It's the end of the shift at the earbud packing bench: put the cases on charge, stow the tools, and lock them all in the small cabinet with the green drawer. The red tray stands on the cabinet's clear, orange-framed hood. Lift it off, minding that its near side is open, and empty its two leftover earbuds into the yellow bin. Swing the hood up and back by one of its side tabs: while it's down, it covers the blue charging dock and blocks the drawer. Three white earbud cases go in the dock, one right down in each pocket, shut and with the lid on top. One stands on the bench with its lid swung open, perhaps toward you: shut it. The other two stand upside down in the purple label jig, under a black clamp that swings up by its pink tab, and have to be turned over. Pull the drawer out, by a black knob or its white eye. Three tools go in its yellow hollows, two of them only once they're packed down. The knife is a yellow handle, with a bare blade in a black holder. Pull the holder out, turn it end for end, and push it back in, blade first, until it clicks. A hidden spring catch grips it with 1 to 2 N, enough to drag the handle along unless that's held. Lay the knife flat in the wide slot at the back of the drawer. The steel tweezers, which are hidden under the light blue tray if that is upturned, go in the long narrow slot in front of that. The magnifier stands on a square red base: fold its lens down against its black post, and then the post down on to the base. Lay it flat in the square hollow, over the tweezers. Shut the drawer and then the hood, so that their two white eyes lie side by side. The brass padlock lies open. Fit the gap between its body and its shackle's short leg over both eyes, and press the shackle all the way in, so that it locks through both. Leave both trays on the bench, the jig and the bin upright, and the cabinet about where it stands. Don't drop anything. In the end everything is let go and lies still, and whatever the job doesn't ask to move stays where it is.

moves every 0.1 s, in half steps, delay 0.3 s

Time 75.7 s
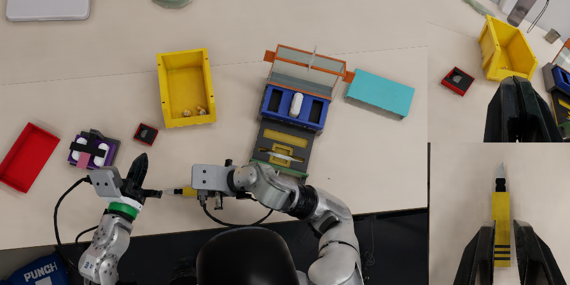C574 R492724290433574500501501600016e557697273 L466699305525521594586451488000e454703221

R495502493 L495506495
R497502493 L495508495
R497502495 L497504495
hold
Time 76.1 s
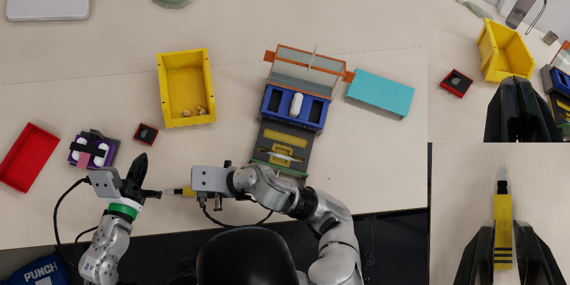C574 R492724290433574500501501600016e557697273 L466699304525521594586451488000e454703220

hold
hold
hold
R498510502500500500519
